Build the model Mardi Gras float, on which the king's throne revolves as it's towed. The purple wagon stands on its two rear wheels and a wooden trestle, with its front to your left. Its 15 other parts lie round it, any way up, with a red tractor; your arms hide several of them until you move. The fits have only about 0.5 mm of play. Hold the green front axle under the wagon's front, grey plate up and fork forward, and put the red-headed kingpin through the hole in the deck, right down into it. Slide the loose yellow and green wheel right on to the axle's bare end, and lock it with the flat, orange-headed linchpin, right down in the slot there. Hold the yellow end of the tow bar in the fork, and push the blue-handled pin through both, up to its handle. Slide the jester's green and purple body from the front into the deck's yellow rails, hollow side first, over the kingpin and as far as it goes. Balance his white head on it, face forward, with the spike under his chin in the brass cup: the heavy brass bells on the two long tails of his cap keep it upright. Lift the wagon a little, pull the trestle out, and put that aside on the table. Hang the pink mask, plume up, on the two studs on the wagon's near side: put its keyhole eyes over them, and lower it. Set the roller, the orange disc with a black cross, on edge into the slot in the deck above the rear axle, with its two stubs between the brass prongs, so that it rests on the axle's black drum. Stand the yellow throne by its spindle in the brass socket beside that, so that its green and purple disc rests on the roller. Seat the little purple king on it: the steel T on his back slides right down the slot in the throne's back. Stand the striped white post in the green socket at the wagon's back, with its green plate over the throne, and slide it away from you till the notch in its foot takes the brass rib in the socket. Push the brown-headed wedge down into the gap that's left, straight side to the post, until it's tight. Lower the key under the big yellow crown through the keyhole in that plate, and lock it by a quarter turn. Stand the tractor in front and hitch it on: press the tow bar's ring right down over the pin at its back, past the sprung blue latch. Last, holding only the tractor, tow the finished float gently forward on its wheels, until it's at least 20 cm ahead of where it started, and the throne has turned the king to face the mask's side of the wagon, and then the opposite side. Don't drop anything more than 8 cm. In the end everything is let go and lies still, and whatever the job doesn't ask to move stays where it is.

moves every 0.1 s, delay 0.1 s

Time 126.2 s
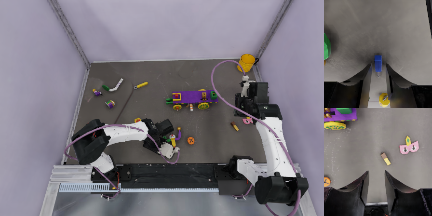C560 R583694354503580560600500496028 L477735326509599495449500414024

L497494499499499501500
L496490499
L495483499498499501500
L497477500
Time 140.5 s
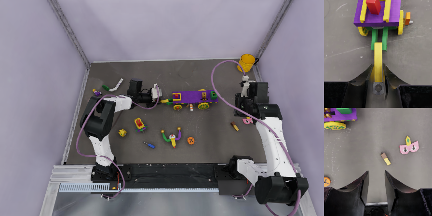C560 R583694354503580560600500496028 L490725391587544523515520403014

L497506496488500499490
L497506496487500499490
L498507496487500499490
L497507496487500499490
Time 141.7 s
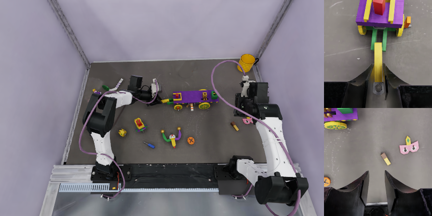C560 R583694354503580560600500496028 L491725392589543516515506401014

L500511496495500502490
L500511496495500502490
L500511497495500502490
L500511496495500502490
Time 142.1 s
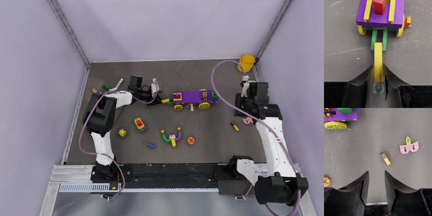C560 R583694354503580560600500496028 L491725392589543516515505401014

L499510496495500503490
L498509496496499503490
L498508496496499503490
L499508496497499502490
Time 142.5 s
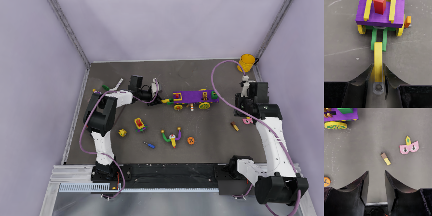C560 R583694354503580560600500496028 L491726392589543515515503401014

L499508496497499502490
L499508496497499502490
L499508496497500502490
L499507496497500502490
L499507497498500502490
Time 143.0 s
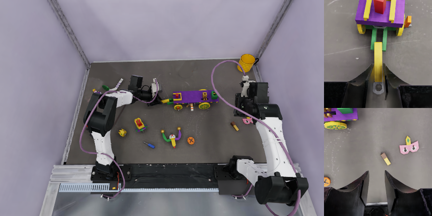C560 R583694354503580560600500496028 L491726392589544515515502401014

L499506497
L499506497
L499505497
L499505497
L499504497
L499504497
L499503497
L499503498
L499503497
L499503498
L500503498
L499503498
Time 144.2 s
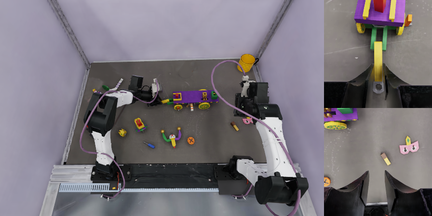C560 R583694354503580560600500496028 L491727392588545515515502401014

L500502498
L500502498
L500502498
L500501498
L500501499
L500501499
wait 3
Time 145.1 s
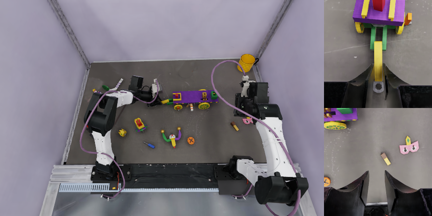C560 R583694354503580560600500496028 L491729391587546514516500401014

L500492504502500498490
L499489504503500497490
L499489504502500497490
L498494501501501500490
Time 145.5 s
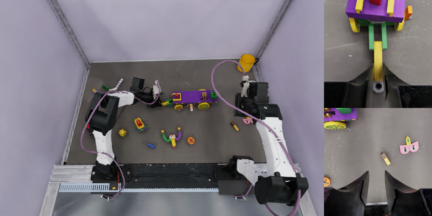C560 R583694354503580560600500496028 L491731390587548513515499401013

L497499498501501503490
L498500497500502505490
L497499498499502507490
L498499499499502508490
L498499498498502509490
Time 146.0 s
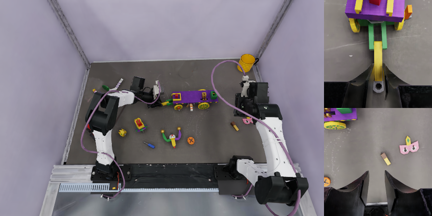C560 R583694354503580560600500496028 L491731390586550512514500401013

L499499499499502508490
L499500499499503508490
L500500499499503508490
L500501499498503508490
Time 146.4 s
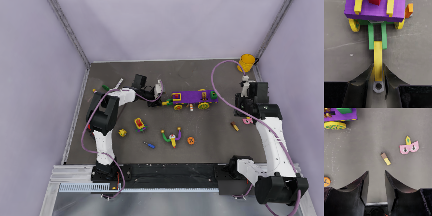C560 R583694354503580560600500496028 L491730390582556511513501401013

L502501501499503507490
L504500502500503505490
L504500502501502504490
L504500502501502502490
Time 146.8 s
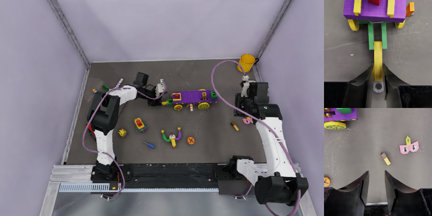C560 R583694354503580560600500496028 L491730391579560509511500401013

L503500502
L503499502
L504499502
L504499502
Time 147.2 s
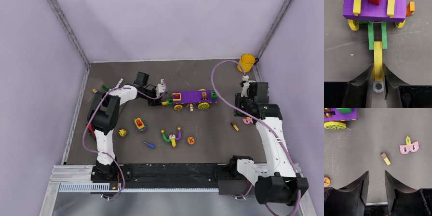C560 R583694354503580560600500496028 L491730391579561509511501401014

L503499501
L503500501
L503500500
L503500500
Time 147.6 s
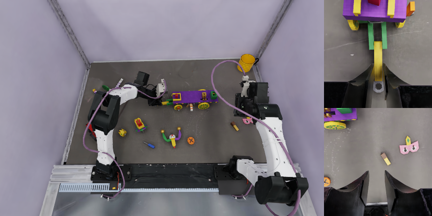C560 R583694354503580560600500496028 L491730391578562508510500401014

L503500500
L502500500
L502500500
L502499500
L502499500
L502499500
hold
L502499500
R497503500499499500510 L501499501
R494506499498498500510 L499498501
R492509500497497500507 L499498502
R490512500497496500500 L498497502
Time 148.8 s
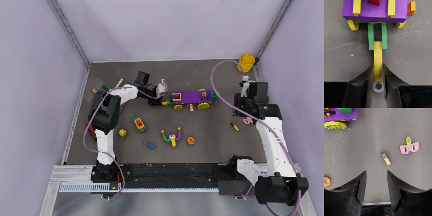C560 R582694354502580560600500497037 L491730391578562508510501401014

R488515500496495500500 L498497502
R487516501496495500500 L498496502
R485516504497494499500 L498496502
R484516507498494499500 L498495502
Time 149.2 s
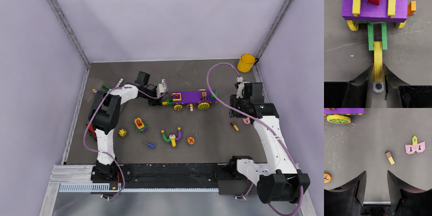C560 R578697354498582557600500503037 L492731391578562508510501400014

R481517510500493499500 L498496502
R479517513501493499500 L498496502
R475517518504492499500 L498496502
R471517522506491499500 L498496502
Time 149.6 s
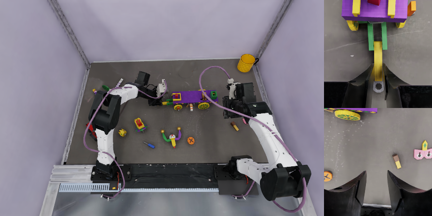C560 R572702356493583555599500512037 L492731391578562508509501400013

R465516527510491499500 L498496502
R460514531513491500500 L499496501
R450510535518490502500 L499497501
R443506539521490504500 L500497501
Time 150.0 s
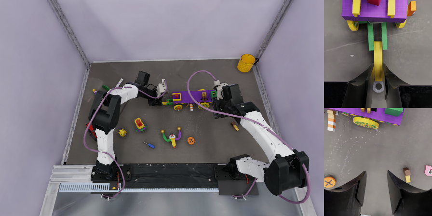C560 R561708361486580558597498526037 L491730391578563508509501400013

R431501537526489507500 L500497501
R423495536529489510500 L500497501
R417489527530489514500 L500497500
R415483520531490517500 L500497500
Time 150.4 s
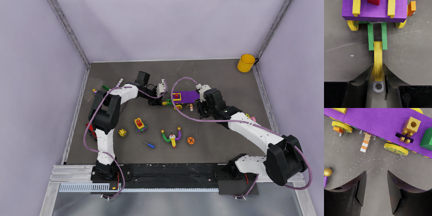C560 R543713367474571566592496540037 L491730391578562508509500400013

R415478507529490521500 L501497500
R416476496528490523500 L501498501
R422477481523490524500 L501498501
R427479470520490524500 L500498501
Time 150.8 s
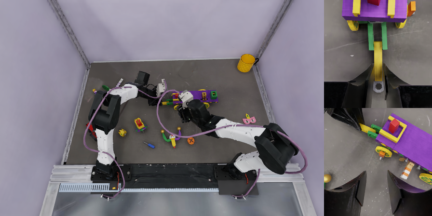C560 R514714365452548573582497557037 L491730391578562507509500400014

R437486457515488522500 L500498500
R444493448511487520500 L501498500
R458503444507487514500 L501498501
R467508443504488510500 L500498501
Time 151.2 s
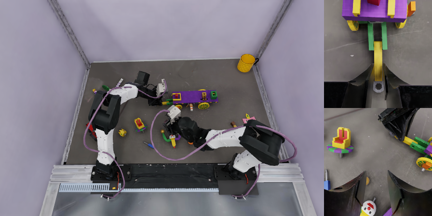C560 R494716349433532567570500571037 L491730391578562507509500400014

R479511450502490506500 L500498501
R486514455500491504500 L500498500
R493515463499493501500 L501498500
R497516467499494500500 L500498501
